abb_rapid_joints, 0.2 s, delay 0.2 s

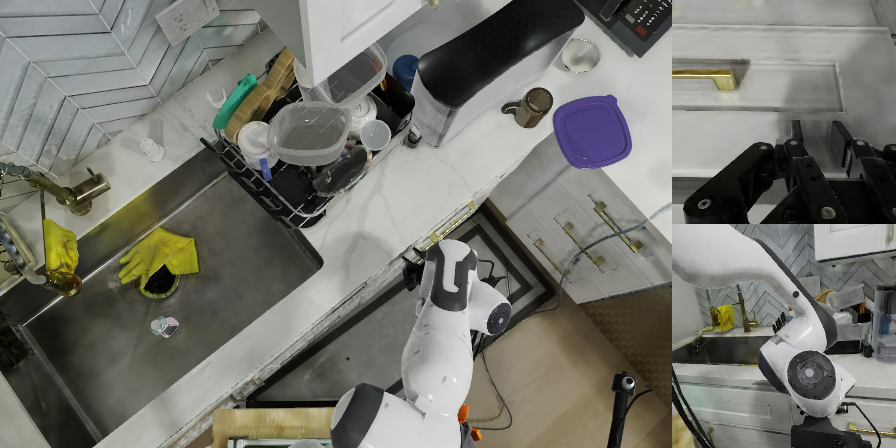R joints -48 16 19 -136 71 146 -133, 498 -184 159, 50 38 -78, -62 78 -1, 30. Camera 256 -7 1642, 21 0 -98, 0 -100 0
MoveAbsJ [-48.1,16.0,18.6,-136.0,70.7,145.8,-132.9], vmax, fine, tool0;
g_MoveTo 30.4;

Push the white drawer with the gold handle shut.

MoveAbsJ [-47.6,16.4,18.7,-135.4,71.3,145.0,-132.7], vmax, fine, tool0;
g_MoveTo 30.1;
